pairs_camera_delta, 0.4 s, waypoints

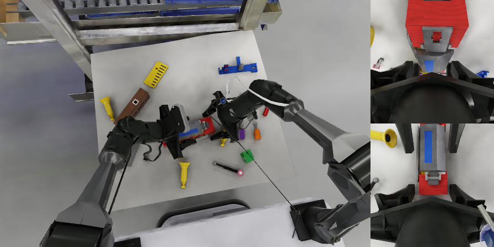R 82 7 756, -53 39 76, -28 -92 27, 68. L 8 22 724, 69 -1 72, -29 -92 26, 63. Camera 750, 1 -27 -96

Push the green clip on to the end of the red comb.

R: position x=+9 y=-6 z=-29 rotation rx=+1.2 ry=+0.3 rz=-1.5 grip=+1 | L: position x=-50 y=+6 z=-52 rotation rx=-4.3 ry=-5.3 rz=-8.1 grip=+1
